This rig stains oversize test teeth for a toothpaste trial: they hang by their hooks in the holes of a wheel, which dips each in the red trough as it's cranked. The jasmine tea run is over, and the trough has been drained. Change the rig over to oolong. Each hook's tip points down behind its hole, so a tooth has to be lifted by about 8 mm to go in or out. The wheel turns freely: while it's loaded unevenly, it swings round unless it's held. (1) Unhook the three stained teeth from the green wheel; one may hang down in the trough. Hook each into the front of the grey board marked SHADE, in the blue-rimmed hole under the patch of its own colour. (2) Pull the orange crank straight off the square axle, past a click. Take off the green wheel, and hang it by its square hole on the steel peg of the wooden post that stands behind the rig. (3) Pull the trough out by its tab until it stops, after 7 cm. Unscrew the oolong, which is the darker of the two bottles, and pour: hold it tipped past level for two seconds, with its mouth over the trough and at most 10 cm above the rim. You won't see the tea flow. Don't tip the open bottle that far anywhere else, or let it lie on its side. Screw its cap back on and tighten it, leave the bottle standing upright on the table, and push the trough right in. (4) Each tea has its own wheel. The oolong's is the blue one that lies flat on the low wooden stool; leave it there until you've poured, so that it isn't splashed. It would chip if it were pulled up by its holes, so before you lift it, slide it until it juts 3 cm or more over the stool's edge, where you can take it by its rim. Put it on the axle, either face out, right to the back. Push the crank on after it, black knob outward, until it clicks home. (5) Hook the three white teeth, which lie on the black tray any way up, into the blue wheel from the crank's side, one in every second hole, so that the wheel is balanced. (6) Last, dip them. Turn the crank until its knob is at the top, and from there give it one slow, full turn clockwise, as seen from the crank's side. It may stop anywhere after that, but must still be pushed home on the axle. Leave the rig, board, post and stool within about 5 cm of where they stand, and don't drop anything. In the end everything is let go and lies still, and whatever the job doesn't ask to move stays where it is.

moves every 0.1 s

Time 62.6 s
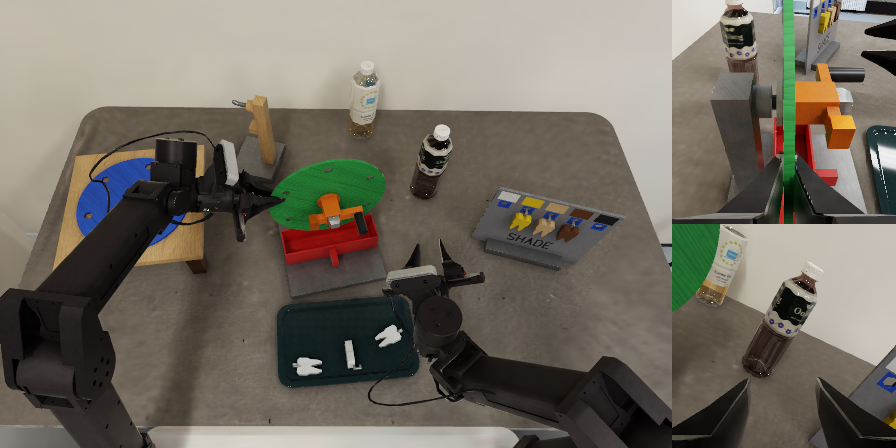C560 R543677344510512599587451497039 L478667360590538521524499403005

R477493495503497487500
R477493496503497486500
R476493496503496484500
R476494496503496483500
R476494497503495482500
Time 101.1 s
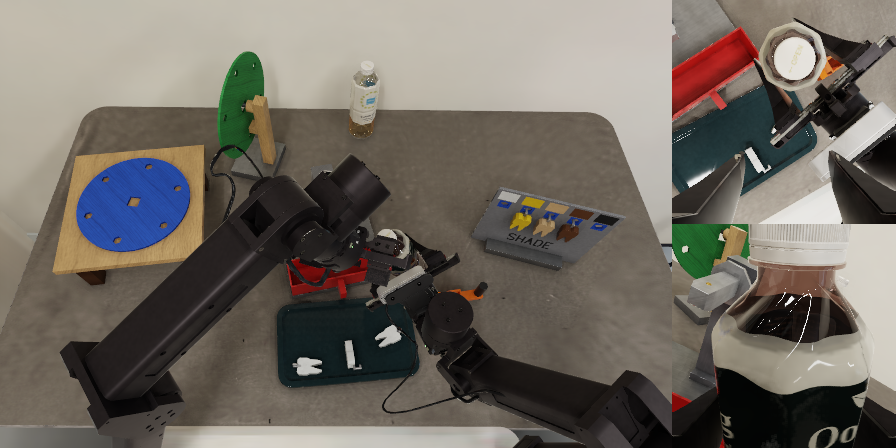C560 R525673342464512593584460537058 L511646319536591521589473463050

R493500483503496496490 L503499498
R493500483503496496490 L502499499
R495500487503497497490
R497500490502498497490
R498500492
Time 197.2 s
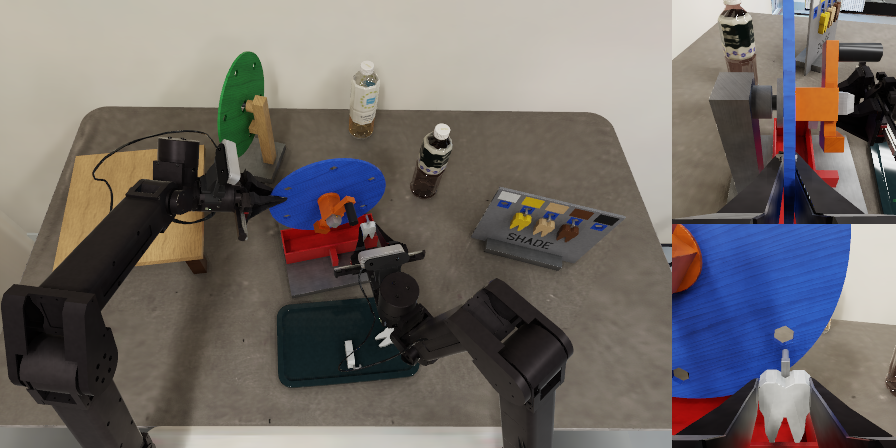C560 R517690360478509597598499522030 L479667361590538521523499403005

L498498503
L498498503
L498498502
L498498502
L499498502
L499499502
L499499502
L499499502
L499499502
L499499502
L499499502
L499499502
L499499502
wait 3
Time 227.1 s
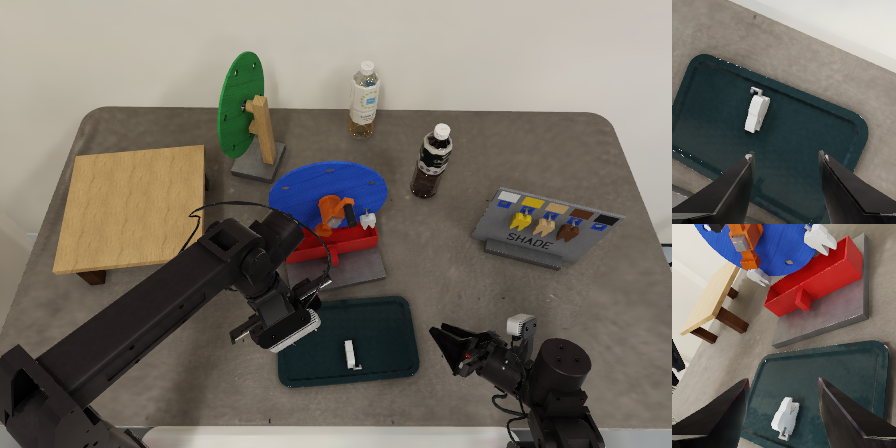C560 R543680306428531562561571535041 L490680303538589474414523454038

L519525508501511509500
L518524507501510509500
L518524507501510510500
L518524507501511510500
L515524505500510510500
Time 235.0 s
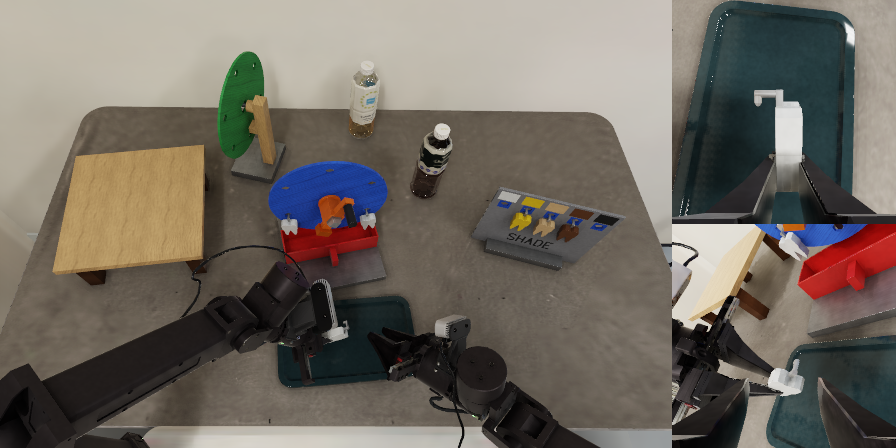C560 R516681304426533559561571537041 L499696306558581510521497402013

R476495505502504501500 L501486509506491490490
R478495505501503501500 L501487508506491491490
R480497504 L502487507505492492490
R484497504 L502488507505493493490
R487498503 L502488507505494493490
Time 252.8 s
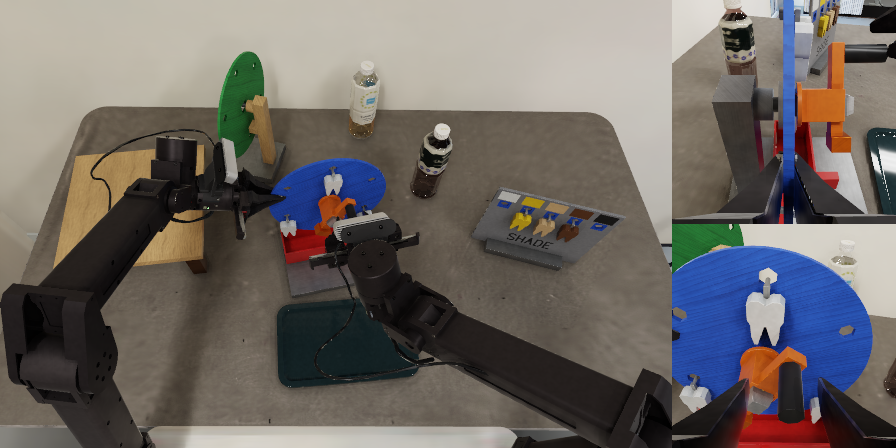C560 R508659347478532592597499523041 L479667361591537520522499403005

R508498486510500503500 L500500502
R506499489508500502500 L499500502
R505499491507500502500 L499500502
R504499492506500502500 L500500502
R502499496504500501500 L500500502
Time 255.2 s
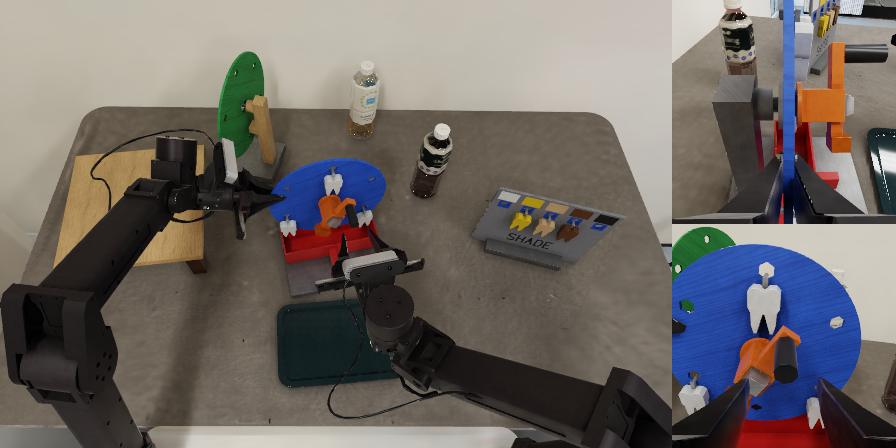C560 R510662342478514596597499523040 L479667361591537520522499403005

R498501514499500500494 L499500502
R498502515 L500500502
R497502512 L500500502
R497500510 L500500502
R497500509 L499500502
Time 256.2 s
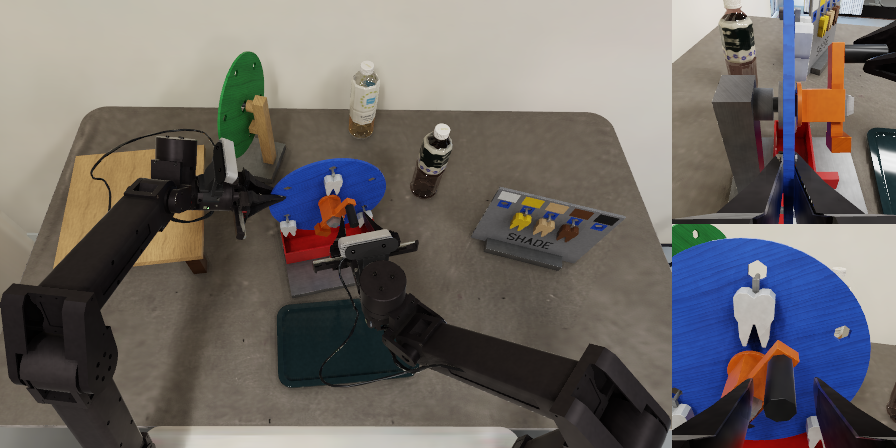C560 R508664350478515596598499522036 L479667361591537520522499403005

R499498502 L500500502
R499499502 L500500502
R500499501 L500500502
L500500502
L499500502
L499500502
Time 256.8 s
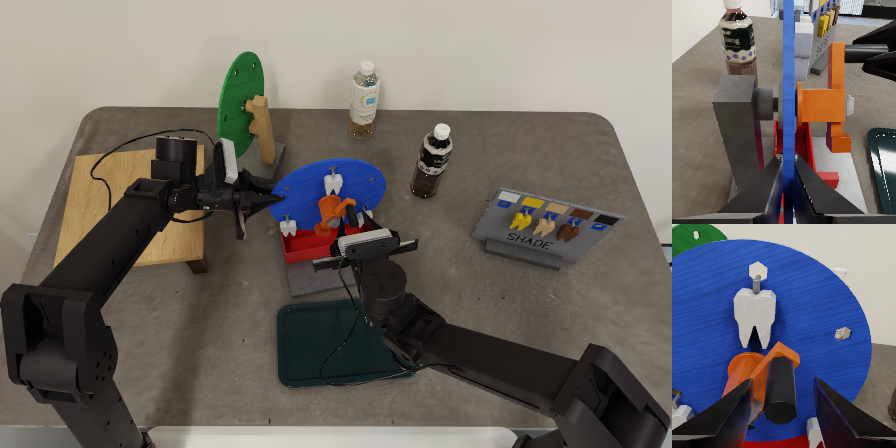C560 R508664351478515596597499522036 L479667361591537520522499403005

L500500502
L500500502
L500500502
L499500502
L499500502
L500500502
R500500500500501500471 L500500502
R500500500500501500471 L499500502
R499500500500500500485 L499500502
R500501500500501500493 L499500502
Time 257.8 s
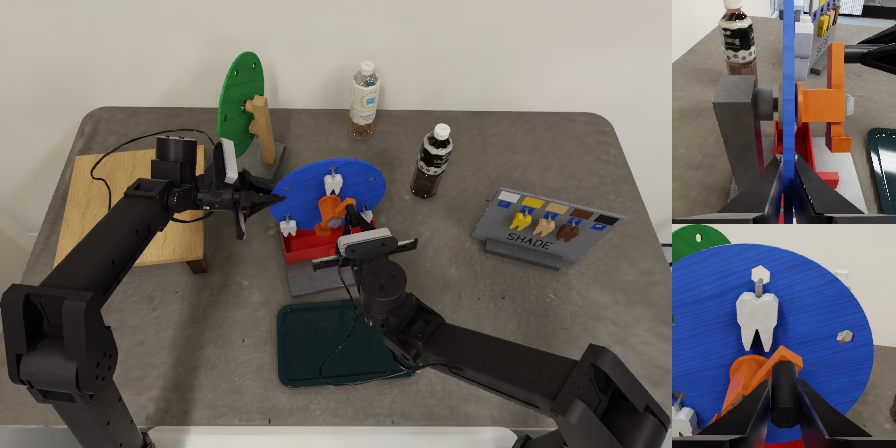C560 R508663351477515596597499523016 L479667361591537520522499403005

R500501500500501500493 L500500502
R501501500500500500493 L500500502
L500500502
L499500502
L499500502
L500500502
R499501503 L500500502
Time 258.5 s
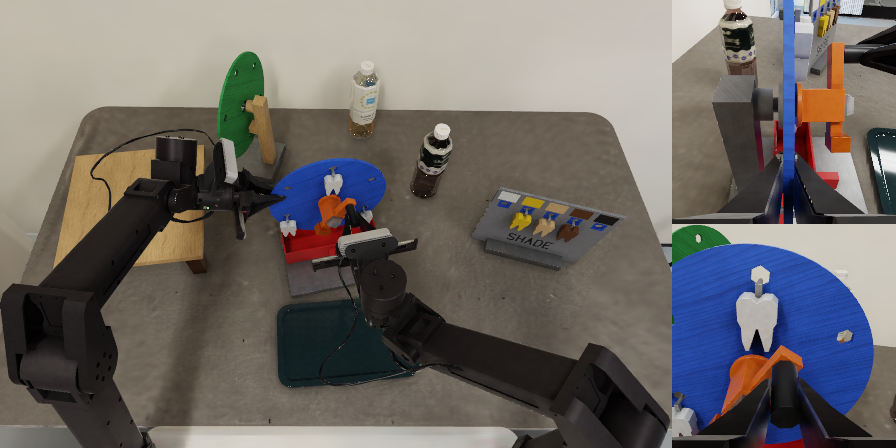C560 R508663351478515596597499523016 L479667361591537520522499403005

R499501505 L499500502
R498500507 L499500502
R498500507 L500500502
R499500504 L500500502
R500500504 L499500502
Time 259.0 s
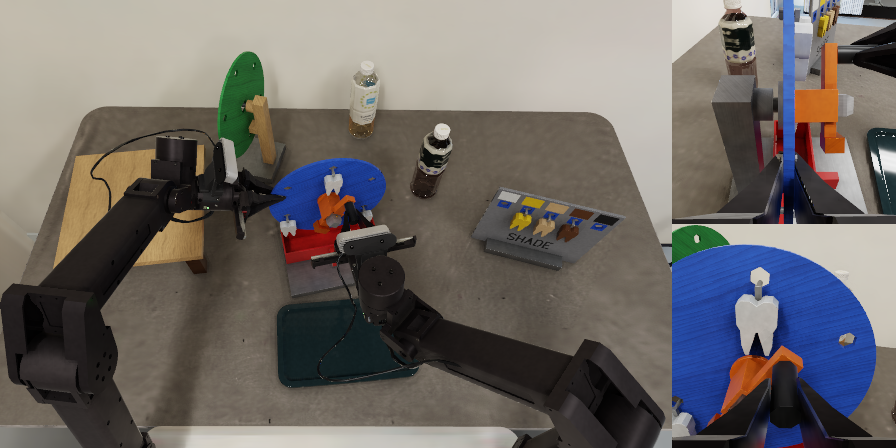C560 R507663352478515596597500523016 L479666361591537520522499403005

R500500504 L499500502
R500500504 L499500502
R500500503 L500500502
R500500503 L500500502
R500500504 L499500502
R500501504 L499500502
R500501503 L500500502
R500500503 L500500502
R500500504 L499500502
R500501504 L499500502
R500500503 L500500502
R500500503 L500500502501499501534
R500501503 L499500502501499501534
R500501503 L500500499500500500524
R500501502 L503500491497503497506
R499501502 L492495489497503497500
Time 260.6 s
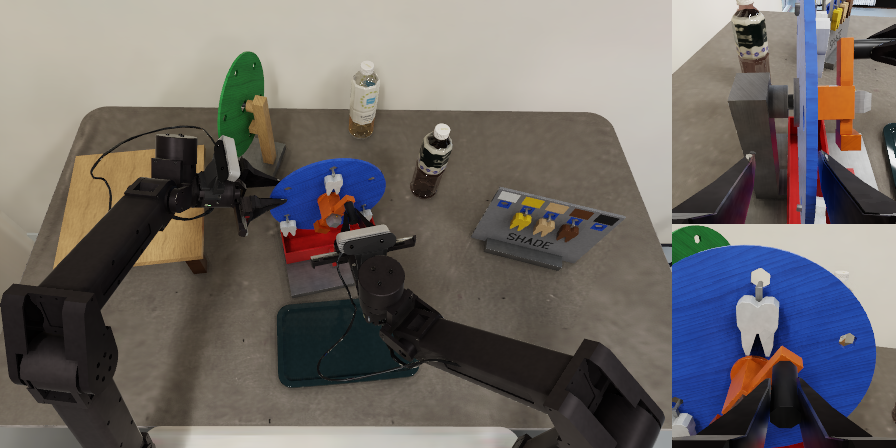C560 R507663352478515596597500523016 L478667363589539524525502403038

R499501501 L480491488497502497500
L474488490
L477488491
L486491491
R494498500 L495495493
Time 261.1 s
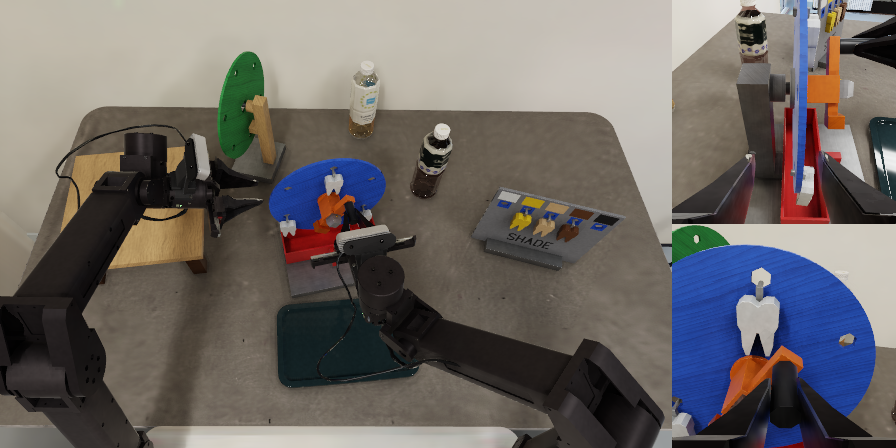C560 R507663352478514596597500522016 L468663361589538524526500403038

R489496498 L500497495
R488496498 L501497497
R493499499 L502496497
R495500500 L501497497
R494501499 L501497497
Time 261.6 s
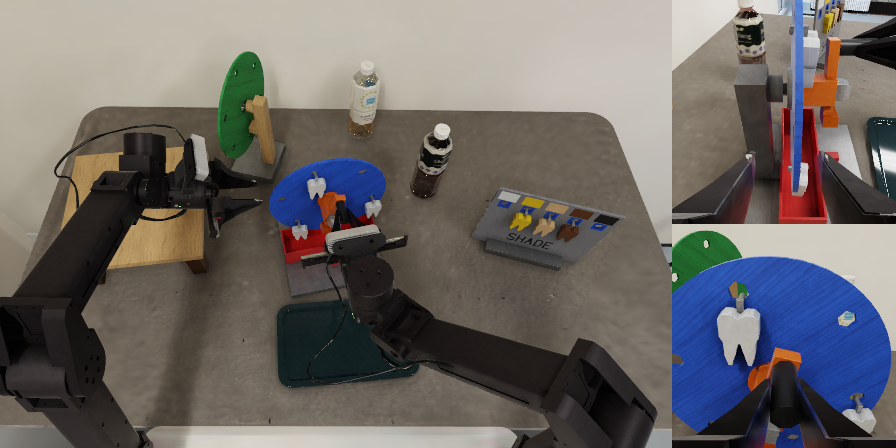C560 R503661351478514597597499522016 L468663360590538523525500403038

R492501499 L501498497
R492501499 L501499499
R492501499 L500499499
R495501500
R498501501
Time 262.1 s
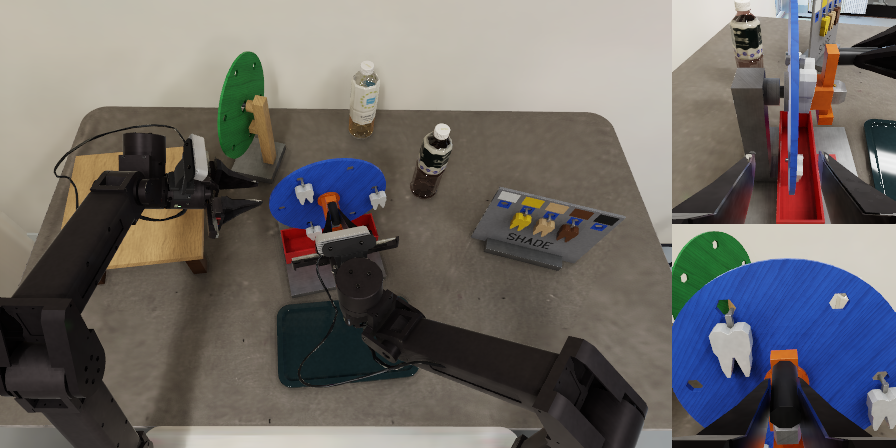C560 R500661351478514596597499523016 L468662360590537522524500403038

hold
hold
hold
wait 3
R506502503
R512502504
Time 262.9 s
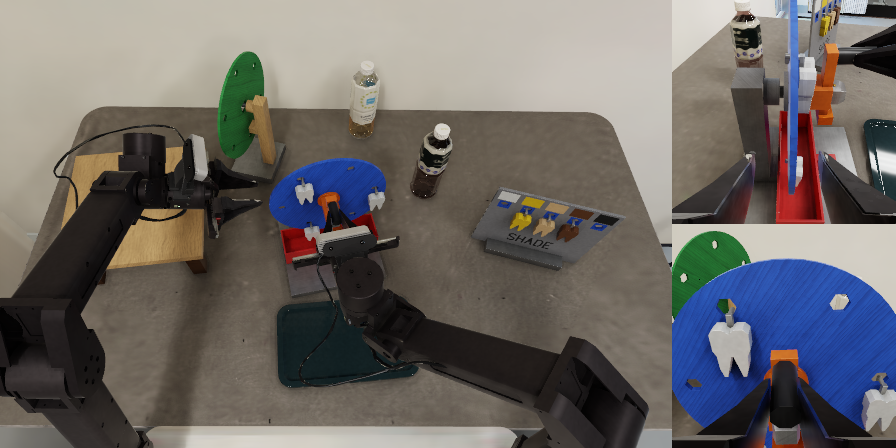C560 R501661351478514596597499523016 L468662359590537522524500403038

R515503505
R514505505
R512506505
R512507504
R512509504
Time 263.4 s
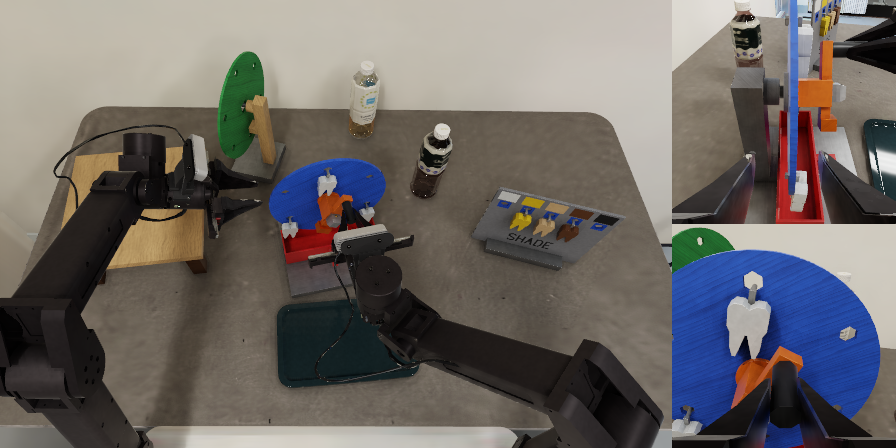C560 R507663352478514596597500523016 L468662359590537522524500403038

R511510504
R509511504
R508511504
R507511503
R505511503
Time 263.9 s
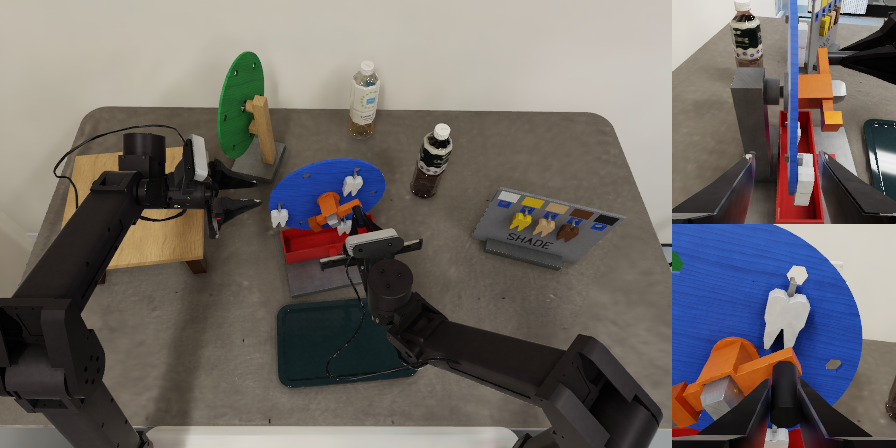C560 R511669353478515596597499522016 L468662359590537522524500403038

R503511502
R502511502
R499509501
R497509500
R496508500
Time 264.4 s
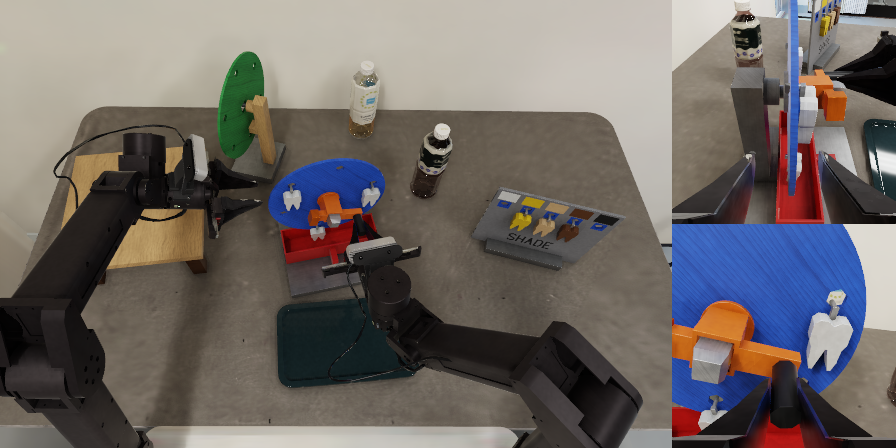C560 R512676353478516596597498523016 L468662359590537522524500403038

R496507500
R495506500
R494506500
R493505499
R493505499
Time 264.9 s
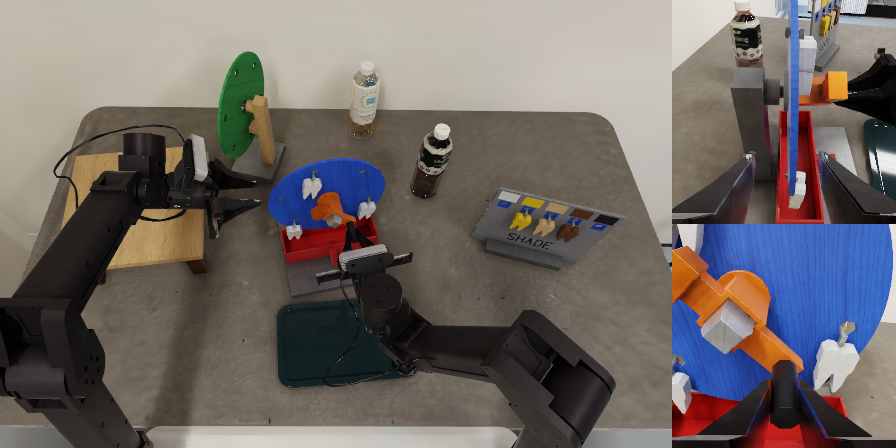C560 R508681352477516596597498524015 L468662359590537522524500403038

R492504499
R491504499
R491503498
R490502498
R490501498
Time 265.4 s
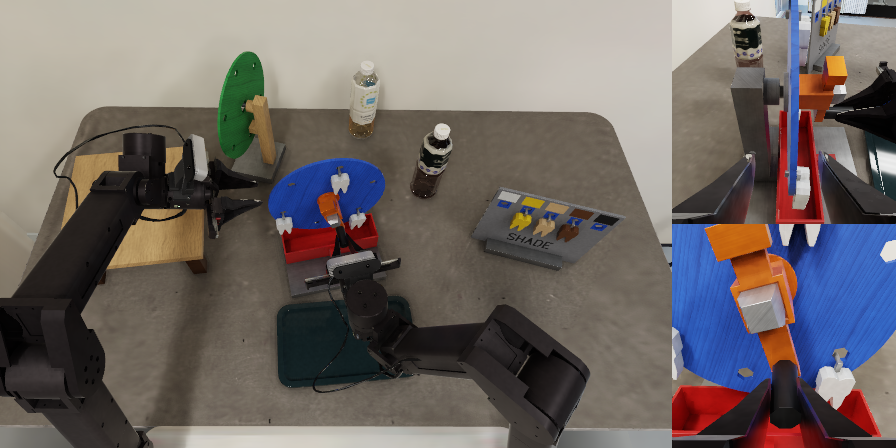C560 R503684351477515596597498524016 L468662359590537522524500403038

R489500498
R488499498
R487498498
R487496498
R488495498
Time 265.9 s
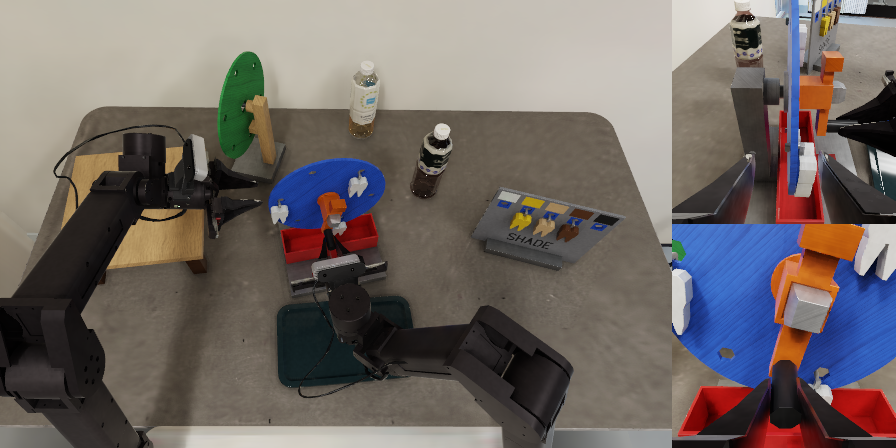C560 R498684350478515596597498523016 L468662359590537522524500403038

R488493498
R489492498
R489490498
R490489498
R491488498
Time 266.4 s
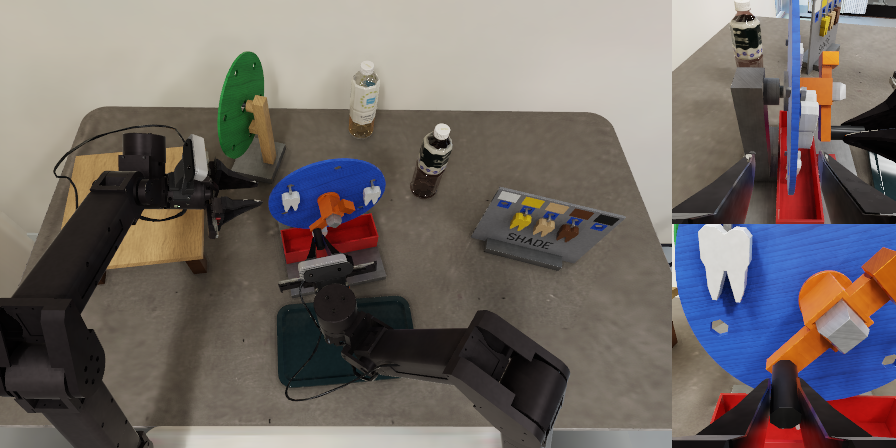C560 R493681349478516596597498522016 L468662359590537522524500403038

R492486499
R493485499
R494484499
R496483500
R497482500
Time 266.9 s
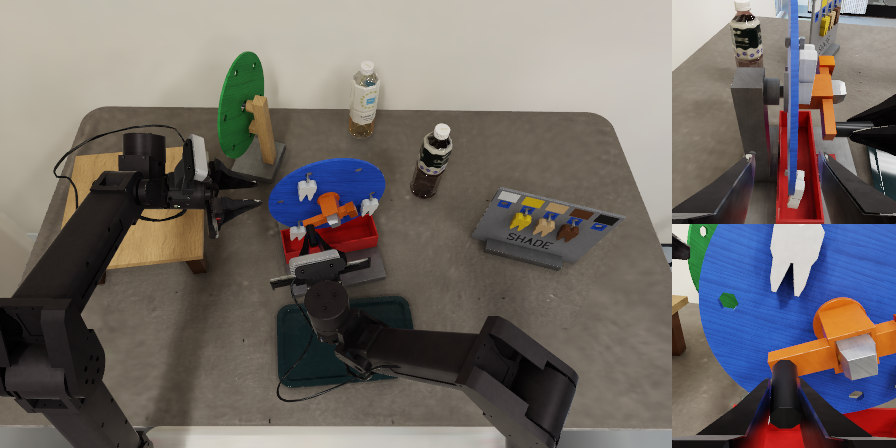C560 R490676348478516596597497523016 L468662359590537522524500403038

R500482501
R502482503
R504483503
R505483504
R507484504
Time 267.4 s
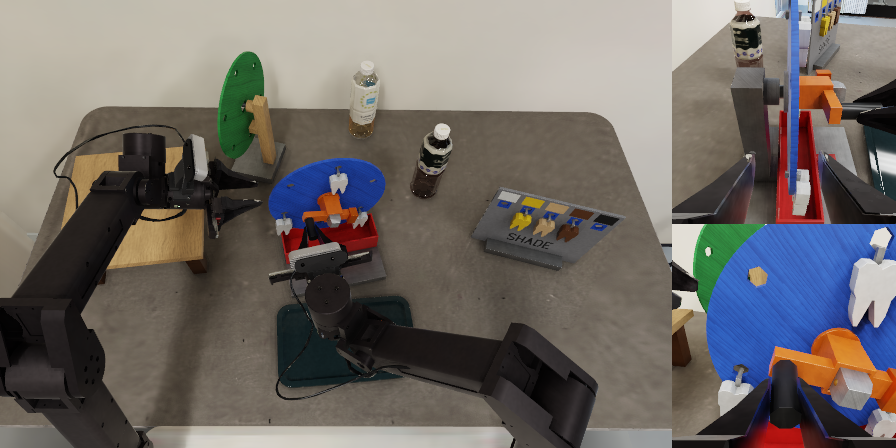C560 R490670348477516596597498524016 L468662359590537522524500403038

R508485505
R510486505
R511487505
R513489506
R514491506
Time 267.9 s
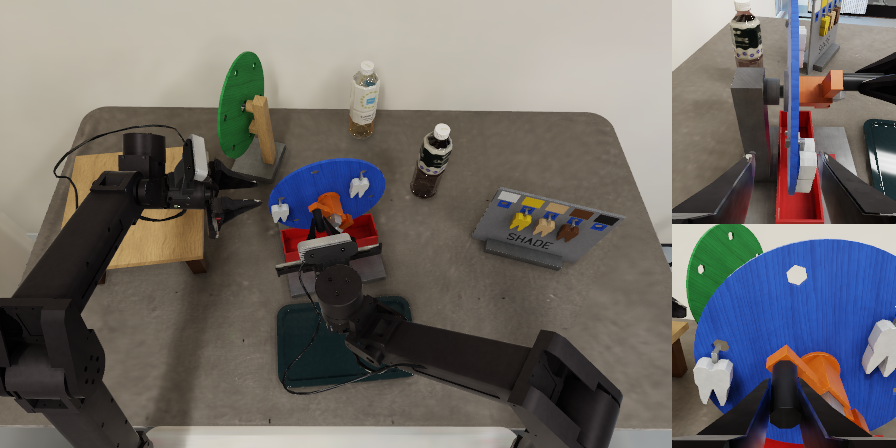C560 R494664349477515596597499523016 L468662359590537522524500403038

R515493506
R515494506
R516496506
R516498506
R514500506
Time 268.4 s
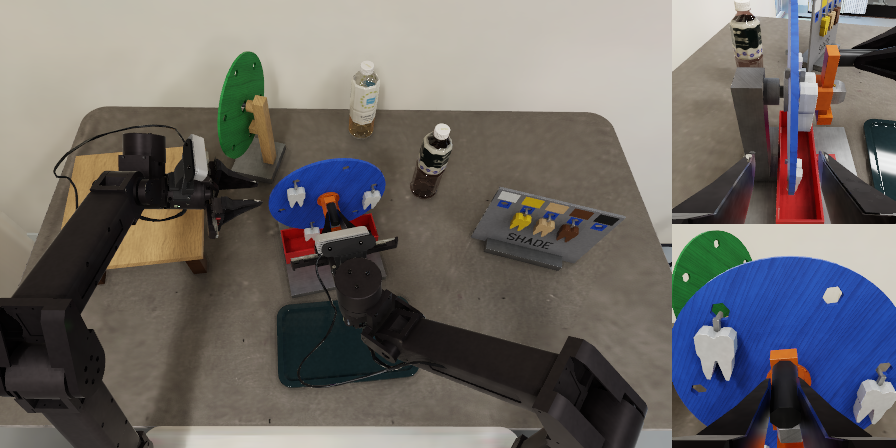C560 R500661351477515596597500523016 L468662359590537522524500403038

R512501505
R510502504
R509502504
R508503504
R508503504
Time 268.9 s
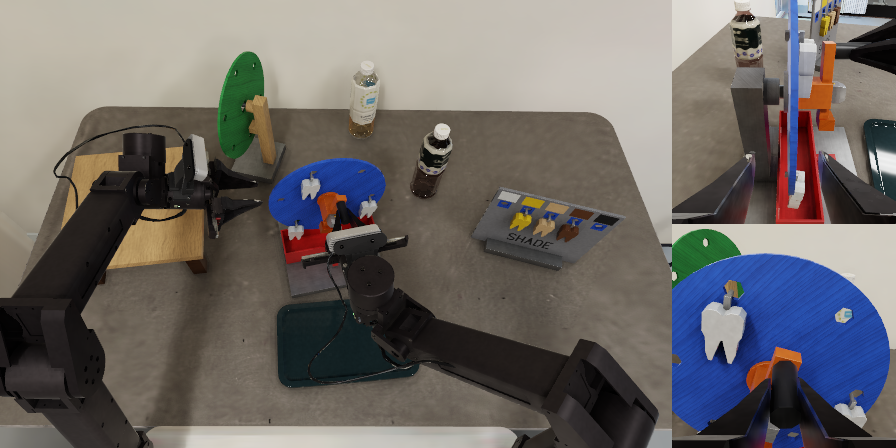C560 R504662351478515596597500523016 L468662359590537522524500403038

R507503503
R504502503
R502501502
R501501502
R501501502
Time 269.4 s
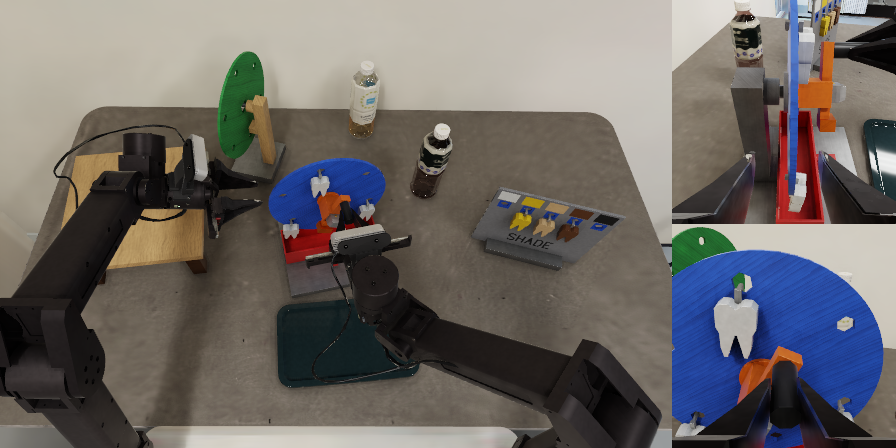C560 R505662352478515596597499522016 L468662359590537522524500403038

R501501502
R501501502
R501501502
R501501502
R501501502
R501501502
R501501502
R501501502
R501501502
R501501502500500500520
R501501502500500500520
R500500501500500500513
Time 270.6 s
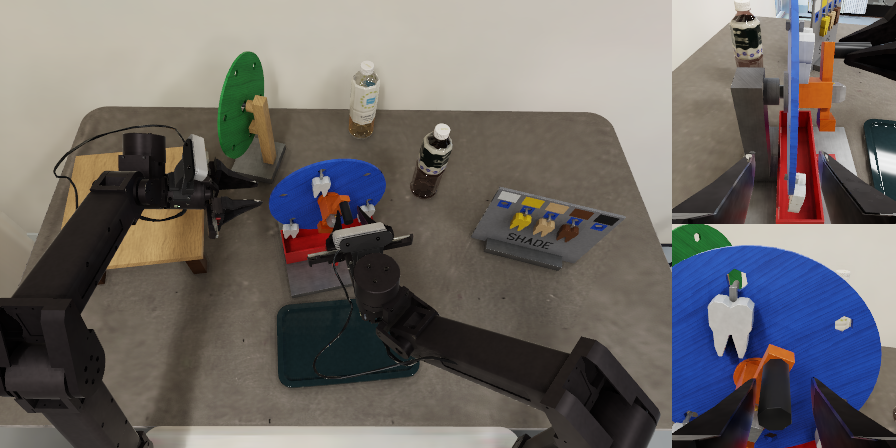C560 R506663353478515596598499522033 L468662359590537522524500403038

R498498498
R498498498
R499498499
hold
R502497486
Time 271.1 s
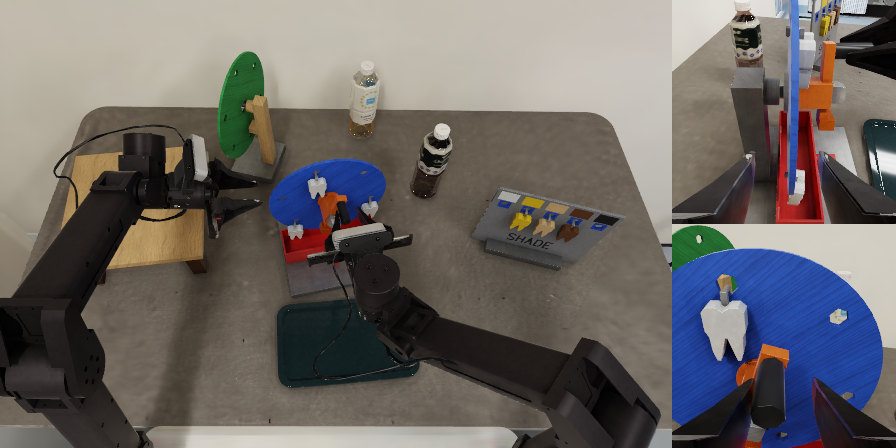C560 R506663352478515596597500523034 L468662359590537522524500403038

R504496475
R506497473
R506501485
R506502488
R506502487
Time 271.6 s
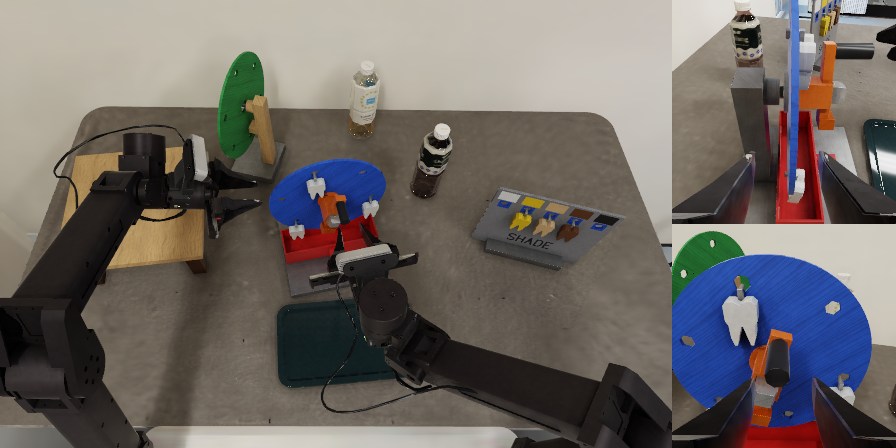C560 R507661343477514596597499524034 L468662359590537522524500403038

R505500486
R505500489
R505501492
R505502493
R504502493
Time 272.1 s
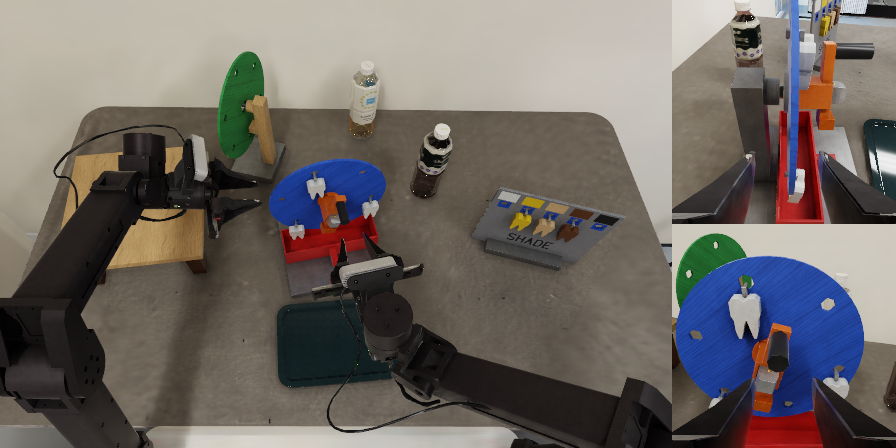C560 R508660337477514596597499524034 L468662359590537522524500403038

R504502492
R504502493
R504502496
R503502499
R502502500
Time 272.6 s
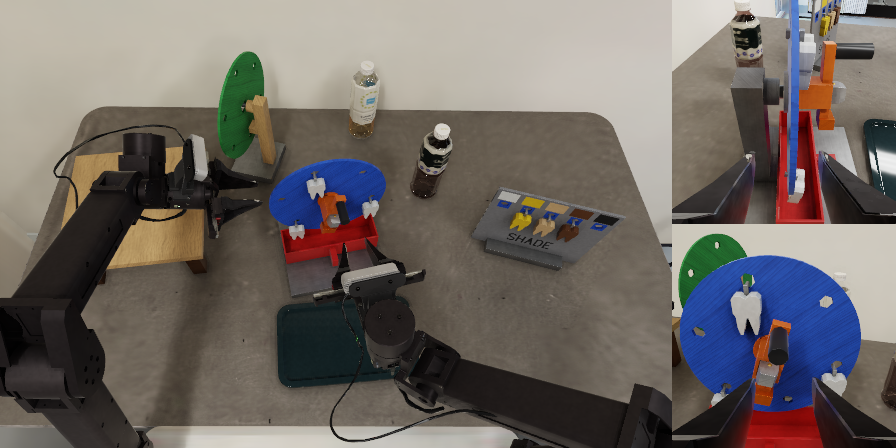C560 R509659335477514596597499524034 L468662359590537522524500403038

R502502500
R502502500
R502502500
R502502500
hold
hold
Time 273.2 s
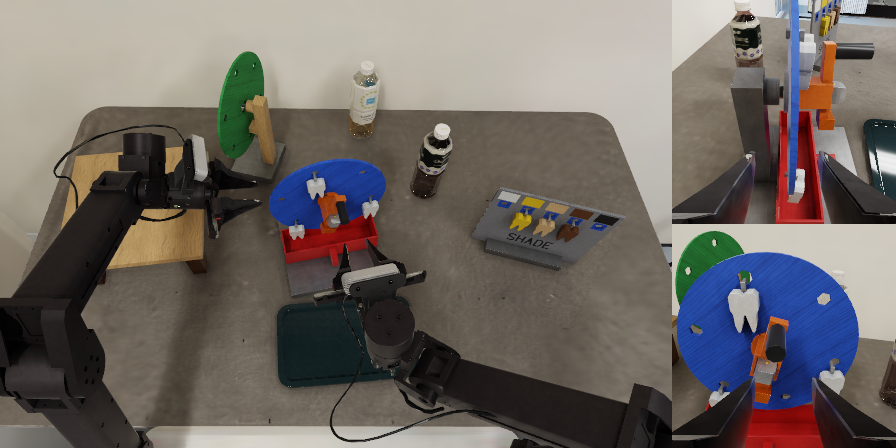C560 R509660335477515596597499523034 L468662359590537522524500403038

hold
hold
hold
hold
hold
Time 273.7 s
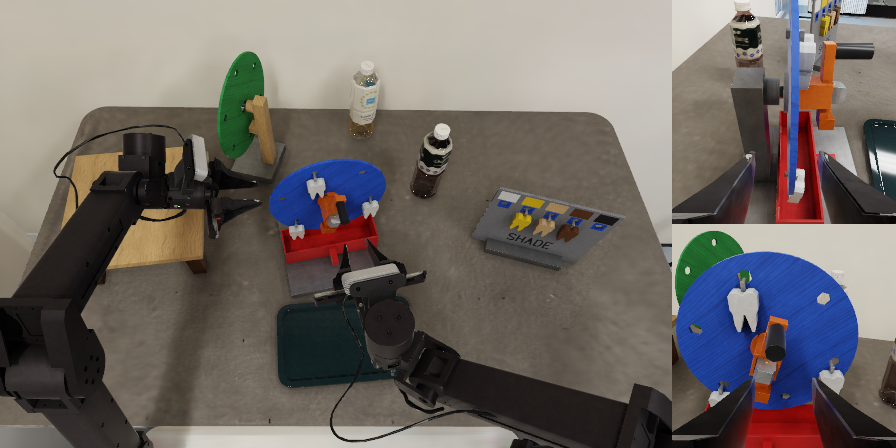C560 R509660335478515596597499523034 L468662359590537522524500403038

hold
hold
hold
hold
hold
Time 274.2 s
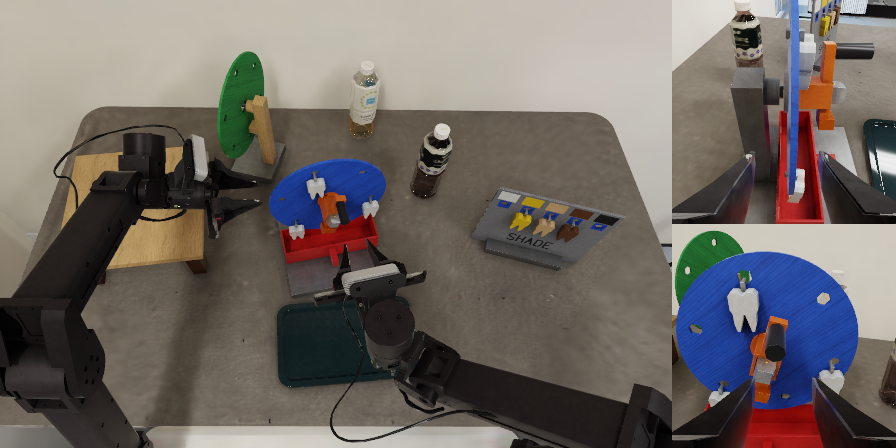C560 R509660335478515596597499523034 L468662359590537522524500403038

done
